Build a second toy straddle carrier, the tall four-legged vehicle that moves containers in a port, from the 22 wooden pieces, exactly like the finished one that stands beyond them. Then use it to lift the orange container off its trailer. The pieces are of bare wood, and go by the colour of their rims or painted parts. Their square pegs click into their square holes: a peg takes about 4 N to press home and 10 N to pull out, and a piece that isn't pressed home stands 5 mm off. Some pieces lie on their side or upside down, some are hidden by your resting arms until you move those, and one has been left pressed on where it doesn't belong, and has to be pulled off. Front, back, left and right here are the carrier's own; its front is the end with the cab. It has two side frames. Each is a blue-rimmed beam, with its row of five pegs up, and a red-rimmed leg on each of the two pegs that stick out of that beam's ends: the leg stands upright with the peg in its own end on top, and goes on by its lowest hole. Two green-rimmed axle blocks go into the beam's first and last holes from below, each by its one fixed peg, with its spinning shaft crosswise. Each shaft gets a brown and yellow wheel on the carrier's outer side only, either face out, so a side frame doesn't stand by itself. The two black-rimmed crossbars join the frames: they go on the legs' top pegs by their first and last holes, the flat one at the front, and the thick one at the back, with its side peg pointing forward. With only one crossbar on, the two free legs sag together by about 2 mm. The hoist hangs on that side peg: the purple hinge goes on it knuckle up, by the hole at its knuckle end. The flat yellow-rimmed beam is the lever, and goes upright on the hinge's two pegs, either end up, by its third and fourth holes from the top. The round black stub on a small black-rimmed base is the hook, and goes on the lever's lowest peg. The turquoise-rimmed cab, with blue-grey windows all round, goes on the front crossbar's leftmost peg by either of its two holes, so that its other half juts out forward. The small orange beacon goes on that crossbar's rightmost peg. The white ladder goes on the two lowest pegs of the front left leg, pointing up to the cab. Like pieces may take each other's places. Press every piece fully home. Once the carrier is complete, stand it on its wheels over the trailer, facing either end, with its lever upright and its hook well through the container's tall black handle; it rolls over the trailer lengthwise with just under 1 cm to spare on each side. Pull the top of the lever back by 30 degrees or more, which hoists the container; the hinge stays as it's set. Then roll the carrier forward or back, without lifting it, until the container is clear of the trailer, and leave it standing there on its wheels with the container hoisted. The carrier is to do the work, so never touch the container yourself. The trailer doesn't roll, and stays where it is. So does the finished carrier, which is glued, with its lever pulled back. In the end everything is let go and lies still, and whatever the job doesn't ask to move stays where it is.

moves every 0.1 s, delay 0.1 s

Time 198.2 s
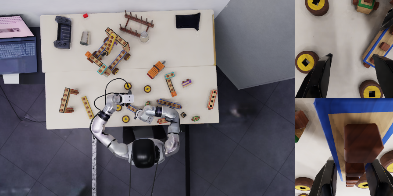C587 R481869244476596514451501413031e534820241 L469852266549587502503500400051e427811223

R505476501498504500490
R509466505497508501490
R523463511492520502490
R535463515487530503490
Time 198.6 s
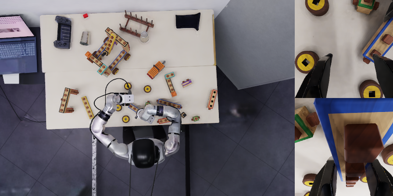C587 R486862247479597513442498418031e539816242 L469852266549587502503500400051e427811223

R543465518485536503490
R542465518486537503490
R542470518489537502490e535469486
R543473519491538501490e531470483
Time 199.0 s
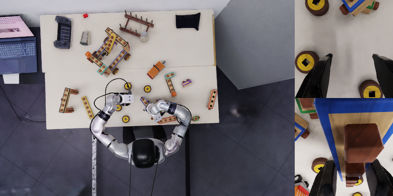C587 R506850255484598507410488459031e554806238 L469852266549587502503500400051e427811223

R545481519493539499490
R545487518495540498490
R547489519498541496490
R548490519499541495490
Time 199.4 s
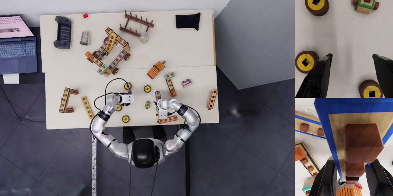C587 R521847261491599507400491501031e562800233 L469852266549587502503500400051e427811223

R548492516501541494490e514485483
R549492515502541493490e512485484
R551493511503541492490
R550495508504541493490
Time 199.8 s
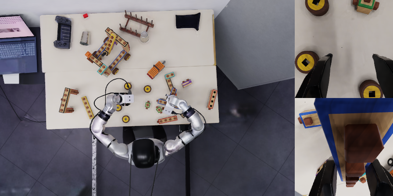C587 R541846266506599510415500553031e567796226 L469852266549587502503500400051e427811223

R550493506506541491490
R550494504506541490490
R549494501507541489490
R548494499508541489490
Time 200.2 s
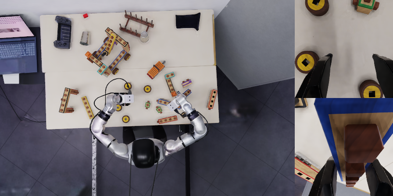C587 R556845267520598509445504584031e570795223 L469852266549587502503500400051e427811223

R545494495509541488490
R543495493509541488490
R539496490509541488490e499495499
R537497488509541488490e497495503
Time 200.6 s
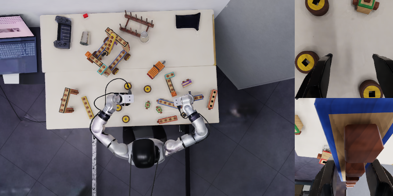C587 R572844264539592502496500600031e570795222 L469852266549587502503500400051e427811223

R531501486506541490490
R527506484504542492490
R521507485502543494490
R517509484501543496490
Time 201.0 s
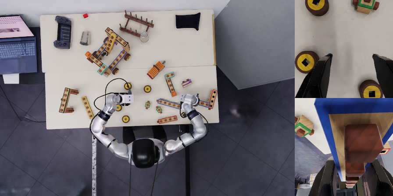C587 R580848259544588483542496591031e567796226 L469852266549587502503500400051e427811223

R511512483500544499490
R507514482499545501490
R505515482498545501490
R506515482498545501490
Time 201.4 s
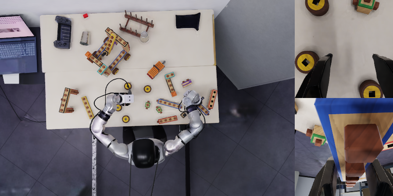C587 R582854252530587460581500559031e562801232 L469852266549587502503500400051e427811223

R506514486499537501490
R506513490500529500490
R506510495501517500490
R506507499502509499490
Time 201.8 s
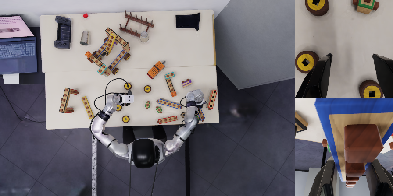C587 R582860249515586451594503534031e558806236 L469852266549587502503500400051e427811223

R506501501502504498490
R504498503502502498490
R504496503502501498490
R504496502
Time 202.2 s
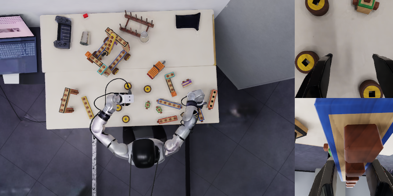C587 R582862249514586451595503532031e557808237 L469852266549587502503500400051e427811223

R504496501
R503496501
R503496501
R503497501
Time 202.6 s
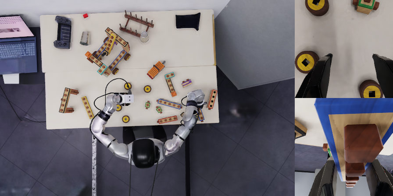C587 R583861249514586451595502532031e557808237 L469852266549587502503500400051e427811223

R502498501
R501498501
hold
hold
